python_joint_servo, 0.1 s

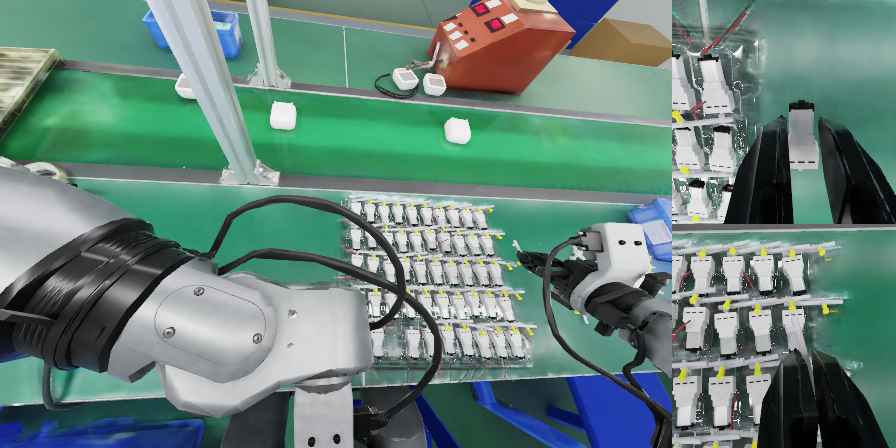R joints 4 -27 -36 -17 11 59 35, 240 -348 70, 73 -4 -68, -6 -100 0, 5. L joints -88 30 -101 -31 11 21 -69, 135 1 57, -9 1 -100, 0 100 1, 16. Camera 153 1 377, 44 -8 -89, -5 -100 7
right.servo_j([0.062, -0.480, -0.635, -0.305, 0.186, 1.028, 0.614])
right.gripper.move(0.005)
left.servo_j([-1.544, 0.518, -1.759, -0.540, 0.193, 0.362, -1.199])
left.gripper.move(0.016)

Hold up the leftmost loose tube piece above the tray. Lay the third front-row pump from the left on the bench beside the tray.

right.servo_j([0.111, -0.463, -0.449, -0.560, 0.189, 1.086, 0.627])
right.gripper.move(0.000)
left.servo_j([-1.555, 0.930, -1.883, -0.702, 0.307, 0.128, -1.089])
left.gripper.move(0.002)
